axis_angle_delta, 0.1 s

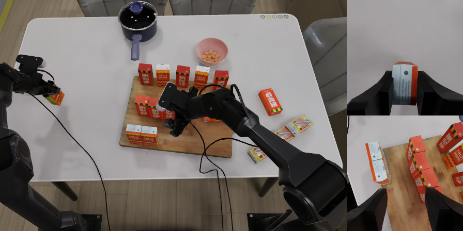R 320 4 178, 26 48 -83, 92 -39 6, 54. L 442 430 129, 41 -6 -91, -22 -98 -3, 29. Camera -9 -1 863, 43 0 -90, -1 -100 0

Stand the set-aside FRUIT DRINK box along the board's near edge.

right position: 2.7 -8.7 1.6; rotation: 0.03 -0.05 -1.00 19.9; gripper: 5.4
left position: 0.7 -4.7 3.6; rotation: 0.20 -0.48 -0.85 9.6; gripper: 2.3
